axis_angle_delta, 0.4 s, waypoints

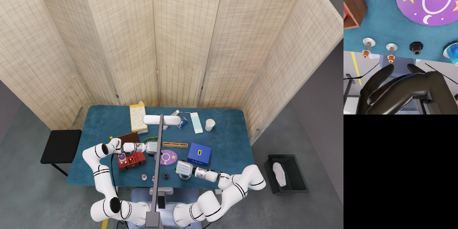R 287 -120 156, 10 11 -99, 12 98 12, 1, tips -18 106 102, -40 111 133, -43 79 93, -54 79 74, -68 84 61. L 378 58 153, -45 -10 -89, 19 -98 1, 20, tips 29 97 115, 53 116 134, 49 78 87, 63 78 74, 72 83 55. Camera -123 -33 1402, 56 -2 -83, 0 -100 2

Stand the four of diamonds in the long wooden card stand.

right position: 5.1 -0.4 -0.9; rotation: 0.10 0.65 -0.75 25.9; gripper: 0.0; thumb: 0.0 0.0 0.0; index: 0.0 0.0 0.0; ring: 0.0 0.0 0.0
left position: 3.2 13.4 -4.0; rotation: -0.21 -0.74 0.64 18.8; gripper: 1.2; thumb: 0.0 0.1 -0.1; index: 0.0 -0.3 -0.1
